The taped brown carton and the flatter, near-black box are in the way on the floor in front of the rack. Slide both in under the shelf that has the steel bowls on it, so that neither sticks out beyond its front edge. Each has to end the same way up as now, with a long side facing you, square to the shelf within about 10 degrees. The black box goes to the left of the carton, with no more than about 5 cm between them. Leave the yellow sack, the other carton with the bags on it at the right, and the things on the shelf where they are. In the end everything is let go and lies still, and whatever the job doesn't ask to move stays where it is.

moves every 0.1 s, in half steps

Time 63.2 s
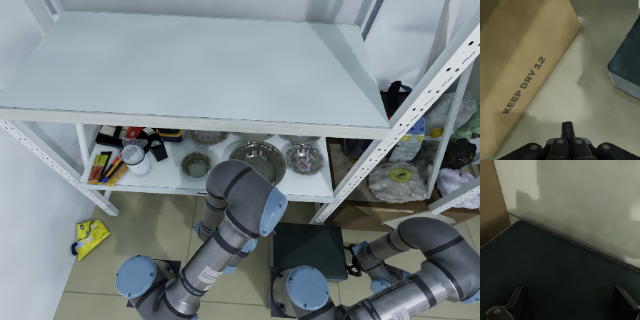C558 R634848322444569547495553415087 L520798351517584552549539422001

R460498502496500500500 L486480483486494497500
R456498503494500501500 L484480482486494497500
R452498503 L482478480483494496500
R452500503 L482478480483494496500
R452500503494500501500 L482478480483494496500
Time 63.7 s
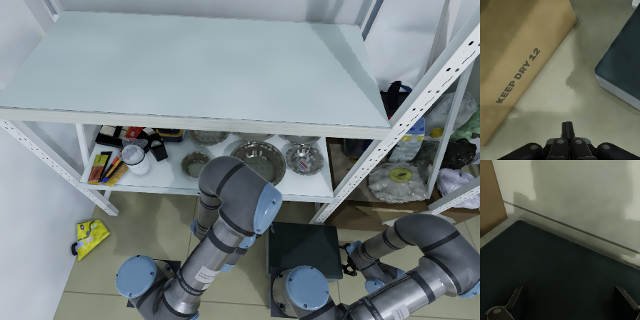C558 R629848322444570545495551414087 L518796349516587546551532420001

R450500503 L482476480484494498500
R450502503494500501500 L482476480484492498500
R448502501494500501500 L482476480484492498500
R454502501 L484478482484494498500
R452502501494500501500 L484478482484494498500
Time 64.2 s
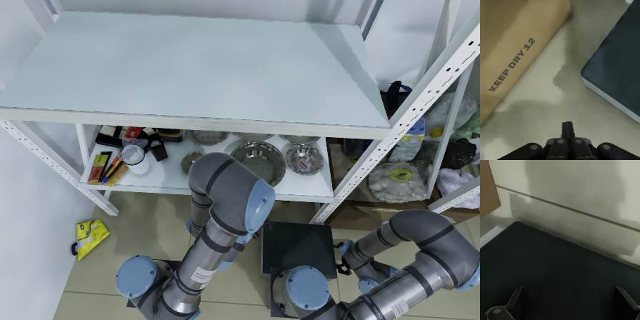C558 R621848323445571543494549413087 L515793345516591538555524420001

R452500501 L484478482484494498500
R450500501494500501500 L484478482484492498500
R448500501494500501500 L482476482484492498500
R456500501 L484480484486494497500
R456500501494500499500 L484480484486494499500
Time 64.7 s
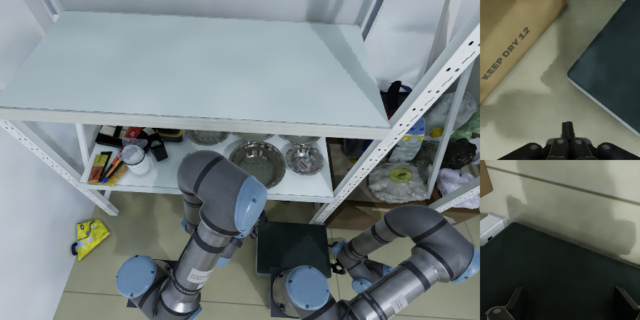C558 R614848323445572541494546412087 L512790343516594530558516420001

R458500500 L484480486486494499500
R460500502 L486480485486494499500
R462500502496500498500 L486482485488494499500
R464500502 L487482487488494499500
R466500500496502498500 L489484487490494499500
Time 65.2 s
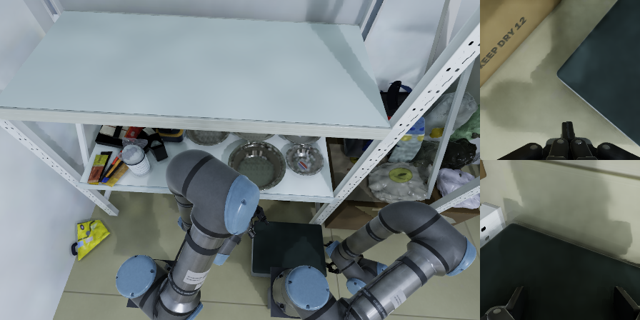C558 R609848324445574540495545411087 L510788340515596524560511421001

R472500499 L491486489492496499500
R474500499 L491486491492496499500
R476500500 L491488493492496499500
R478500500496500498500 L491488493494496499500
R478500500 L493488493494498499500
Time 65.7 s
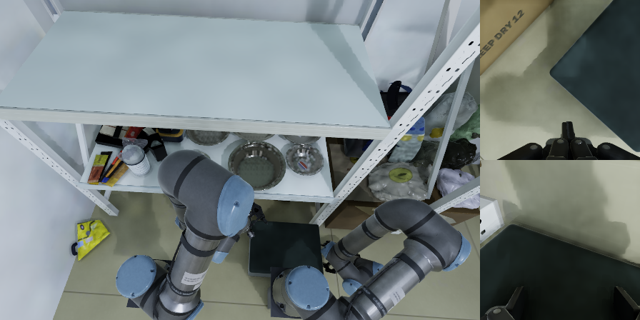C558 R606848324446574539494544410087 L509786339515597520561507421001

R480500500 L493490493494498499500
R482500500 L495490494
R484500500 L495490494496498500500
R484500500 L495490494
R486500499498502500500 L496492496496498500500
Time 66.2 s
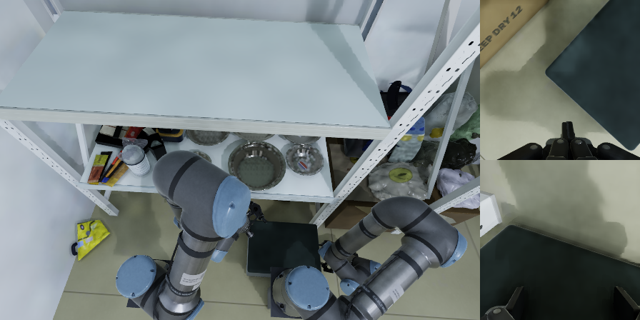C558 R603848324447575538495542410087 L508785338515597518562505422001

R486500499 L496492496
R488500499 L496492496
R488500499 L496492496496498498500
R488500499 L498492496
R488500499 L498492496
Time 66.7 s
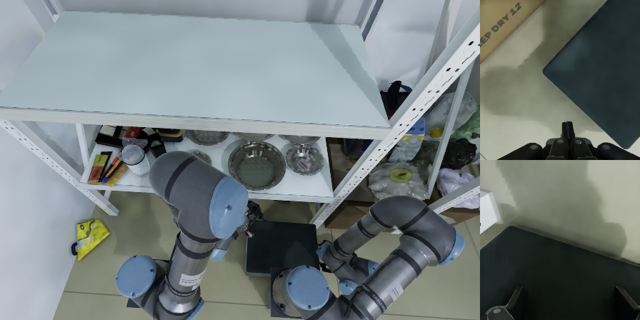C558 R602848324447576538494542409087 L507785338515598516563503422001

R488500499498500500500 L498494496
R490498499 L498494496498498500500
R490498499 L496494496
R490500497 L496494496496498500500
R490500499 L496492496
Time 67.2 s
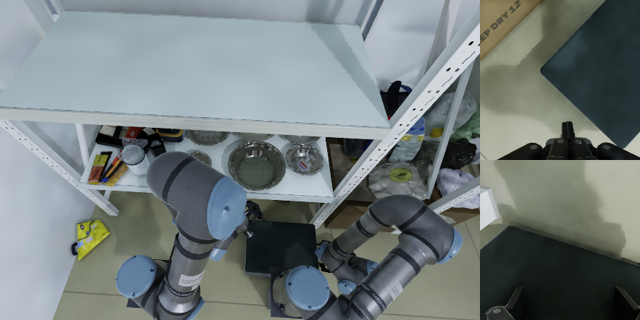C558 R601848324447576538494541409087 L507784337515598515563502423001

R490500499 L498494498
R492500499 L498494498
R494500499 L500496500
R496500498 L500496500
L500496500
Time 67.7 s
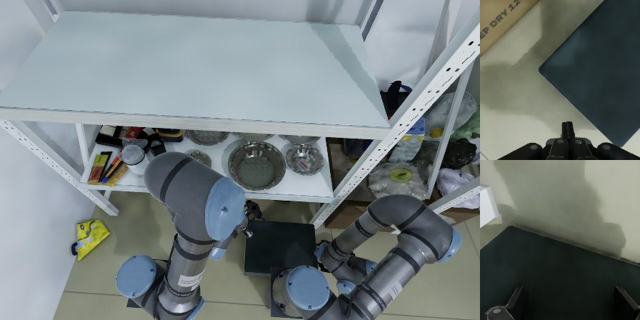C558 R600848324447576538494541409087 L507784337515598514564501423001

L500496500
L500496500
hold
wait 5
R504488500497500494500 L496496496496498500500
R508478497495498490500 L491494493492496499500
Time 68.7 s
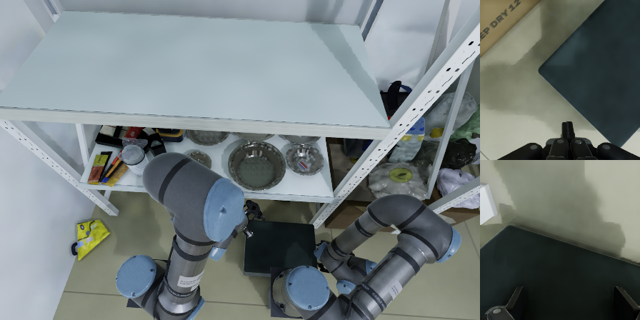C558 R599848324447576537494541409087 L506783337515598513564501423001

R512466497493498487500 L487490489488494499500
R518458496492498483500 L482488486486494499500
R518460498492498485500 L482488486486494499500
R520460496492498485494 L482486486486494499514
R522458496492498485494 L482486486486494499505
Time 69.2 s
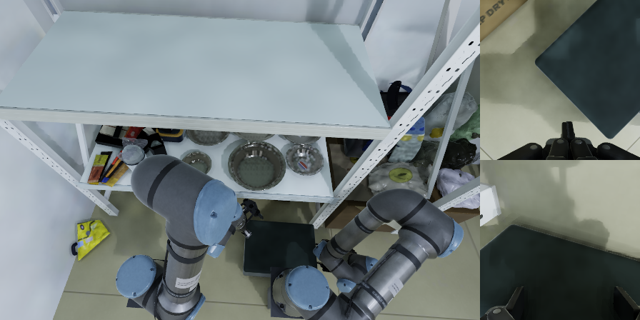C558 R601843323452581533498537407087 L504782335515599507566496425001

R522456496492498483494 L480486484486494499505
R524454496490498483490 L480486484484494500505
R524456496490498483500 L480486484486494499500
R524456496490498483500 L480486484484494500500
R523456494490498483500 L480486484484494500500
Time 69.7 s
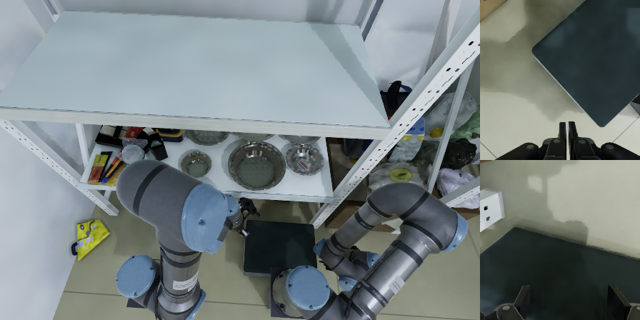C558 R603836322459586528502532405077 L501779332515599500569490428006

R523456494490498483500 L478484484484494500500
R523454494488498483500 L478484482484494500500
R522460496491500487500 L480486486486494499495
R520458496489500487500 L480486484486494499514
R518458496489502487500 L478486484484494500500
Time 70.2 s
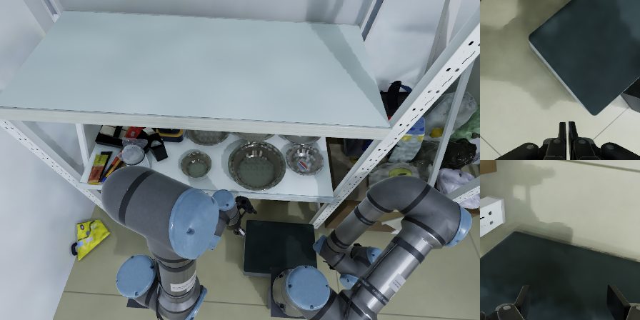C558 R606831320464590524505527404077 L498777330515599493571484431006

R516454494486502485500 L478484482484494500500
R514454495486502485500 L478484482484494500507
R512452495484502486500 L476484482484492500500
R510452497484502486500 L474484483484492500492
R510450497482502486500 L474484483482492500493
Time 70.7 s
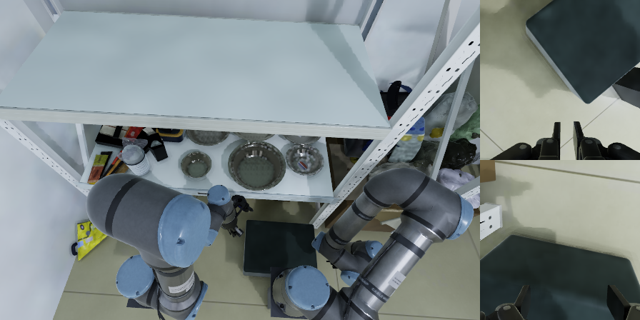C558 R608824319471594516505518402077 L495775327516598485573478435013

R508458499485502488500 L478486484486494499500
R506458499485504488500 L476486484484494500500
R506456499482504486500 L476484486484494500500
R504454500482504486500 L474484485484492500500
R504462502485504488500 L479486490488494499500
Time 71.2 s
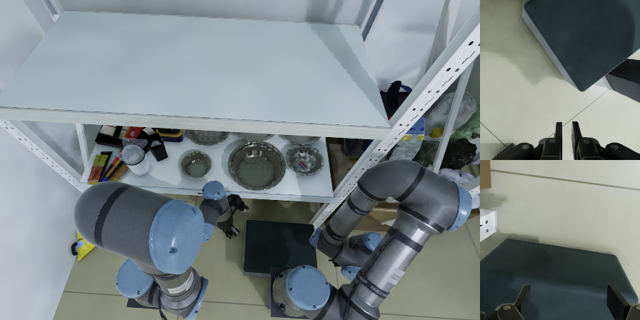C558 R608817319478597508505509400077 L491773325516596477575473440012

R502462502485504488500 L479486490488494499500
R500460502485504488500 L477486488488494499500
R498458502483506488500 L475486489486492499500
R496454502480506486494 L472486487486492499506
R496452502480506484494 L470486487484492498506
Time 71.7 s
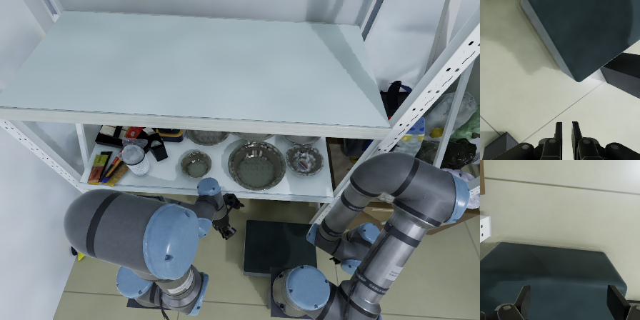C558 R608811319484599499502499400077 L487771323518594471577469445012

R494454505480506484494 L470486487484492498506
R492452505480506484490 L470486487484492498507
R490452505480506484500 L469484487484490498505
R488454505480506486500 L469486489486490497500
R486454503480506484500 L469486491486490497500
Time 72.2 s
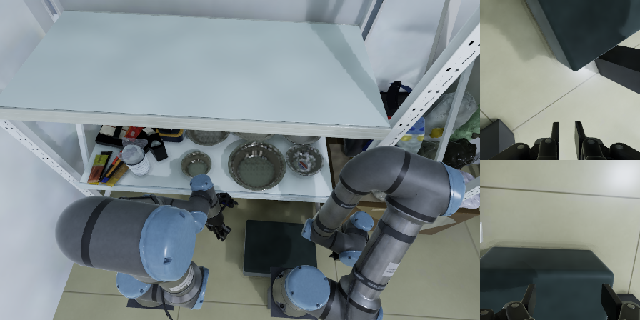C558 R606805319491599488499488401067 L482768321520591464579463452019

R484454504480506484500 L467486491486492497500
R484454504480506484500 L467486489486492497500
R488464503485504488500 L473490493490494497500
R486464503485504488500 L473490495490494497500
R482464504485504488500 L471490495490492497500
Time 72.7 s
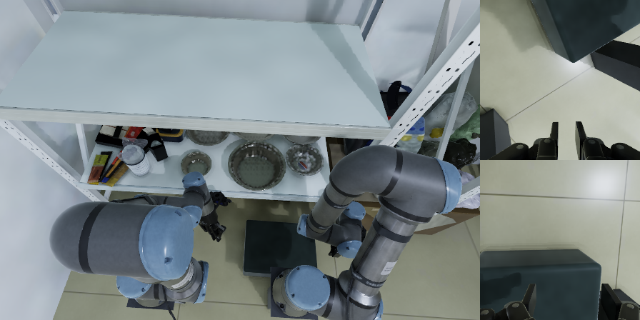C558 R604799319498598479495479402067 L478767320523588459581459457020

R481462506484504486500 L469490493488492497500
R481466506487504487500 L471492495490492497500
R478466504486504485494 L471492495490492497506
R476466504486504485494 L469492495490492497506
R474464505484504484494 L467492495490492497506
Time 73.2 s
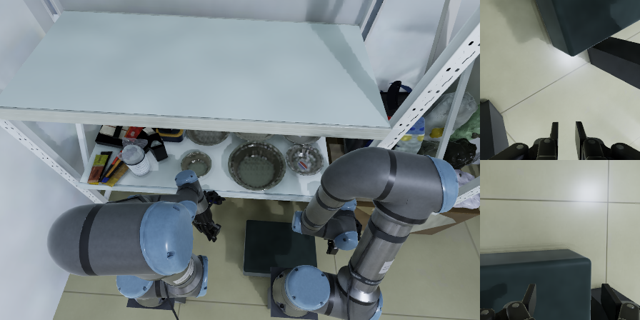C558 R600794319504596471492471405064 L474765319526586455582456463021

R472462505484504484490 L465492496490492497506
R468464503486502483500 L465492496490492497506
R466464506486502483500 L465494496490492497500
R464466506488502483500 L465494496490492497500
R464466504488502483500 L465494496490492497500
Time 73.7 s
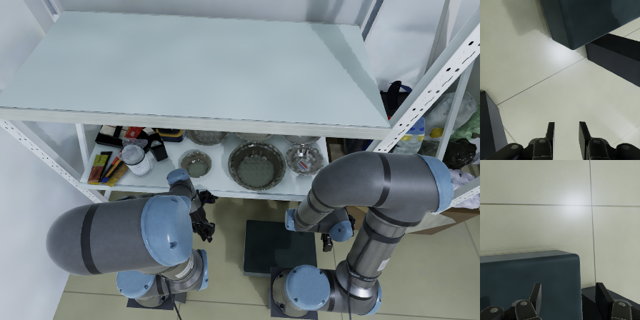C558 R595789319511592463487464407057 L469764318530583452582453469028

R470472505490502485500 L472496497492492497500
R468474505492500485500 L472496497492492497500
R466476506492500485500 L470496499494492497500
R464476506492500485500 L470496499494492497500
R462474504492500485500 L468496497494492497500
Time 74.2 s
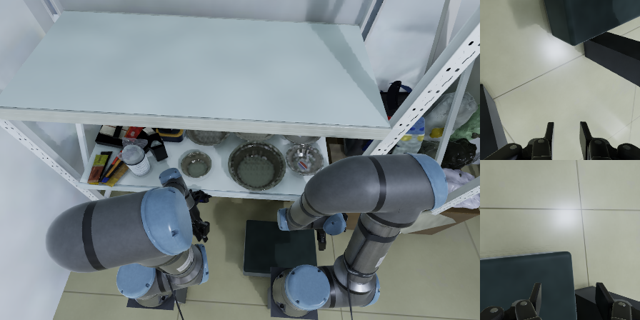C558 R590785319518589458484460410057 L464763318533580450583450475029

R468478503495500486500 L472498497494494497500
R466480506495498486500 L472500497494494497505
R464480506497498486500 L472500497494494497505
R460482506497498486500 L470500497494492497505
R456480507497498486500 L469502495491492495505
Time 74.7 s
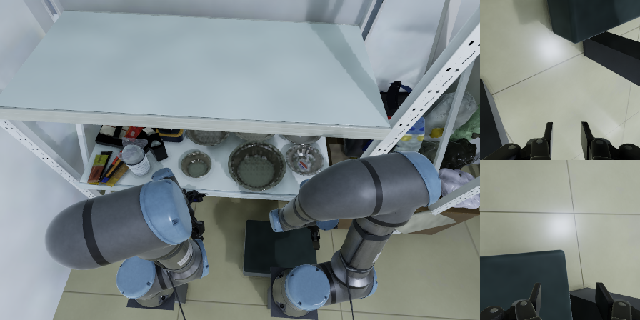C558 R585782319525586455482459411057 L460763318536578449583448479032

R462484506497498488500 L474502497494494497500
R462486504497498488491 L474504497494494497500
R460490504499496488491 L472506497494494497500
R456490503499496486491 L470508497494492497500
R454492503499496486490 L468508497493492495500
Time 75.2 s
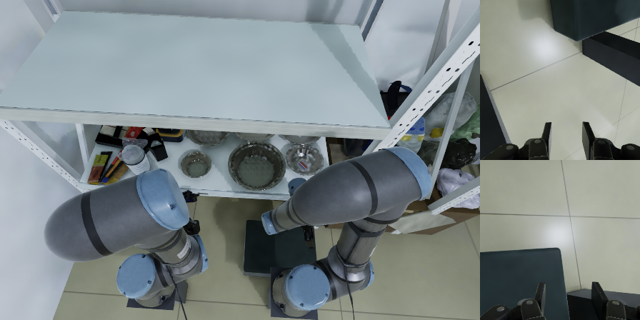C558 R579780319531583454480458411048 L455764318540576448583446484034

R452492501498496484500 L468508497493492495500
R452492501498496484500 L468508497493492495500
R452492501500496484500 L468510497493492495500
R458494502501496488500 L472508497496492496500
R460498500501496488495 L472512499496492496510
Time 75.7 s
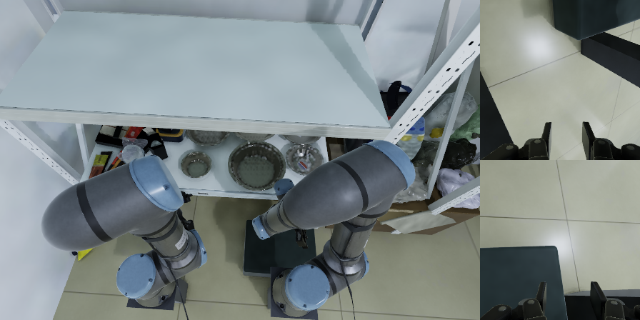C558 R572779319539580454479459411047 L451765317544573448582444489034

R458502498503496488494 L470514499498492496510
R456506499503494486495 L470518499498492496510
R453508497505494485490 L468520499498492496510
R453510495504494483500 L468522501498492496505
R453510495504494483500 L466522502496492496500
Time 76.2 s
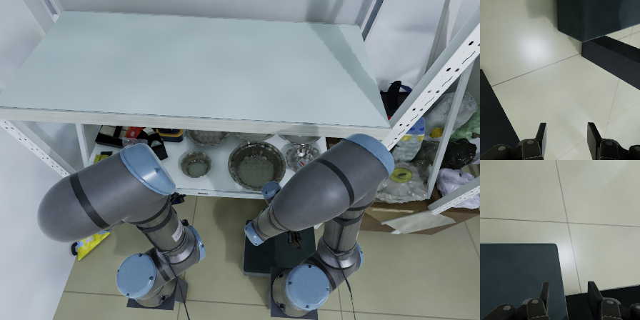C558 R566780318546577456479462410039 L446767318547572449581442493044

R453510495504494483500 L466522502496492496500
R457508494505494485504 L468520501498492496500
R457514494507494485496 L468524503498492496505
R461520494509494485500 L466528504500492496505
R461526494509494485500 L466530504500490496505
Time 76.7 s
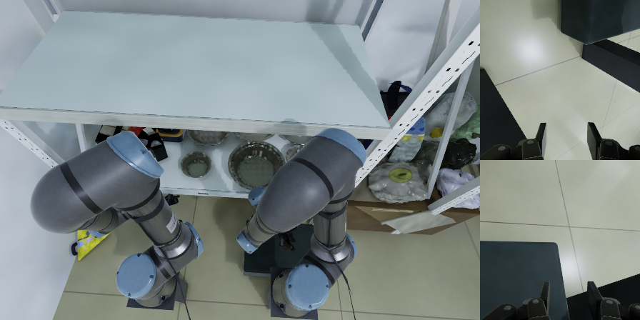C558 R560781317554574459478466409037 L441770318551571450580440497045

R463530494510494485495 L464534504502490496505
R463530492510492485500 L464534504502490496500
R463532492510492485500 L464536504502490496500
R467528493509492485500 L468532503502492498500
R473532493509494485494 L468532503502492498505
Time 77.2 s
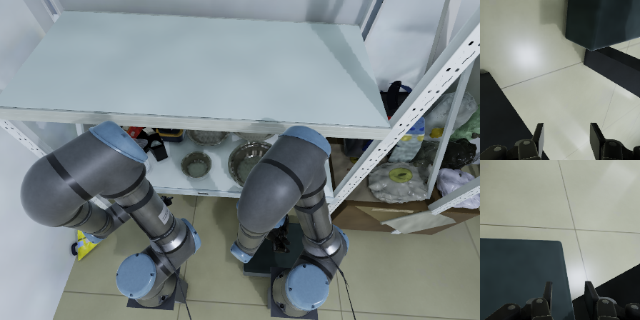C558 R555785315561571464479471407035 L437775319554570454579439501049

R479536494511494487494 L468534503504492498505
R485540493511494487494 L468536501504492498505
R487544495511494487490 L468538501506490497505
R489546495510494485500 L468540501506490497500
R489546495510494485500 L470540501506490497500
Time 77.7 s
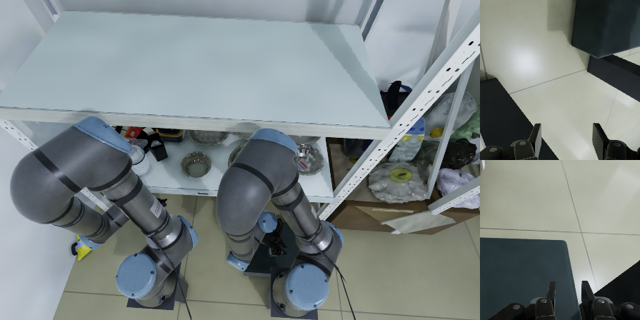C558 R553791314568567470480478405028 L431780319557571458579438503054

R491546495510494485500 L470538501506490495500
R498546496511494487500 L472538499506492497500
R506546497509494487500 L474536499506492497500
R512546501509496489500 L474536499506492497500
R516546500507496489500 L476534498506492497500
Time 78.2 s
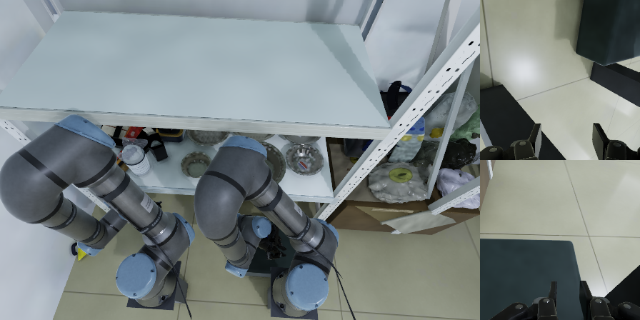C558 R553798313574563475481484403026 L427786319560571463578437505054

R516546502507496489500 L476534498508492497500
R518546502507496489500 L476534498508492497500
R518546502507496489500 L476534498508492497500
R518546502507498489500 L478534498508492497500
R523542504505498491500 L479532496506492497507
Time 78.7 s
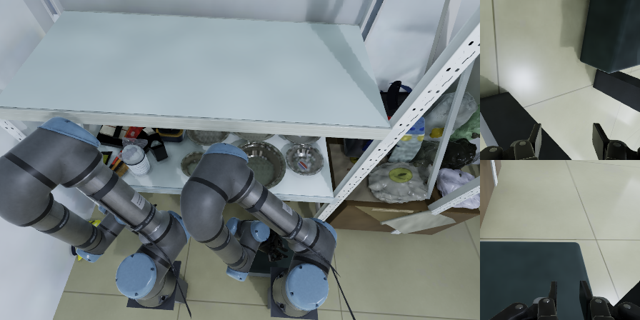C558 R556804313577560478482487402026 L424790320562572468577436505054

R527540505503500492500 L479530496506492497507
R529536507503500494500 L481530496506492497507
R531536509501500494500 L481530496508492499507
R533534509501500494500 L481528496508494499500
R533534509 L481528496508494499500
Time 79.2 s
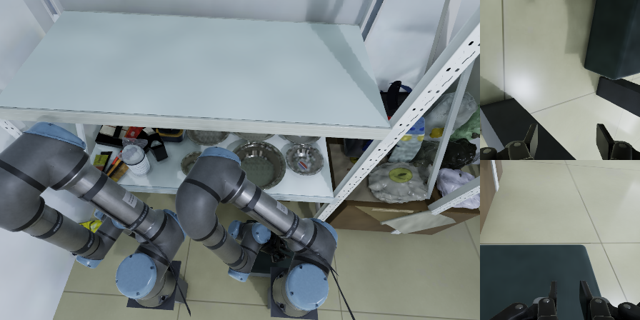C558 R561809314580556479482490402026 L420794319564572474576435506061

R535534508501500494500 L483528496508494499500
R535534508 L483528496508494497500
R527528507 L488522497506494497500
R527524509 L490520497506494497500
R529522511500502498500 L488520497506494499500
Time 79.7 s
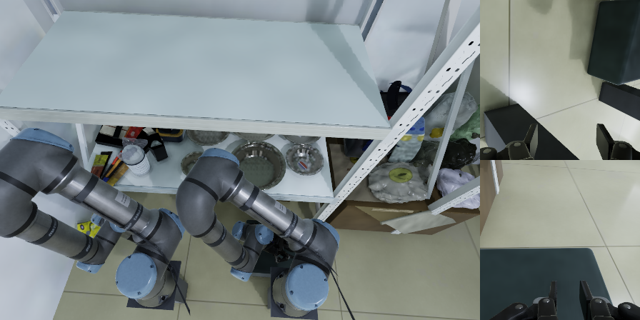C558 R566814315582554479482490402026 L418798319565573479575435506061

R533520513 L488522497506494499500
R538520514498502498500 L487522495506494499500
R540520514 L487522495506494499500
R542520516496502500500 L489522495506494499500
R542520516 L489524495508494499500
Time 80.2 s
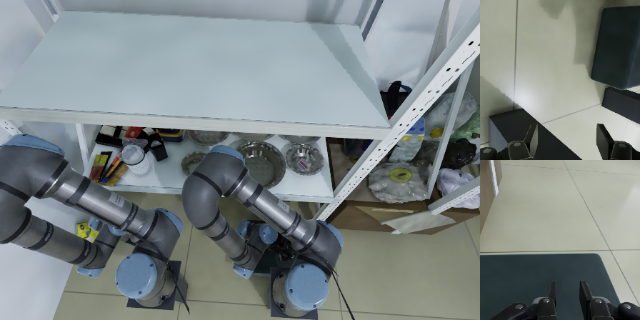C558 R572816316582553478481490402026 L416801318565574483575435506061

R542522516496504500500 L489524495508494499500
R531518513 L492518497506496497500
R533514513 L492518497506496497505
R533512513498502502500 L492518497506496497505
R538510514498502504500 L489520495506494499505
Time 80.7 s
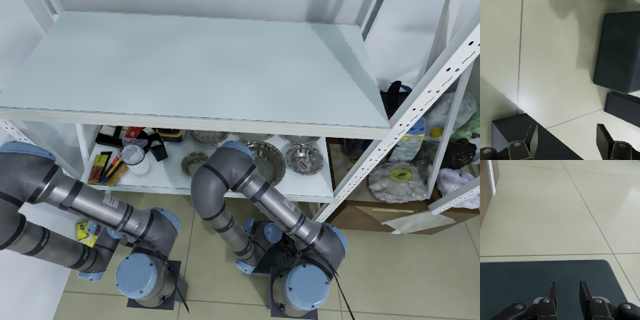C558 R578819318582552476479488403026 L414804318566574488575434506062

R542510516499504506500 L489520495506494499505
R544510516497504506500 L489522495508494499500
R546510515497504506500 L489522495508494499500
R546510515496504504500 L489522495508494499500
R546510515496504504500 L489522495508494499500
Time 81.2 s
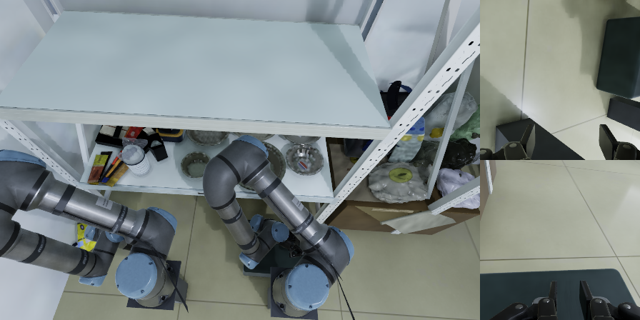C558 R584820320580554473478485404026 L412806317567574492575434506066

R535508512 L491516495506496499500
R535508512499502506500 L491516495506496499500
R535508510501502508500 L491518495506496499500
R539508510501502510500 L489520495508494499500
R543508510501502510500 L489520495508494499500
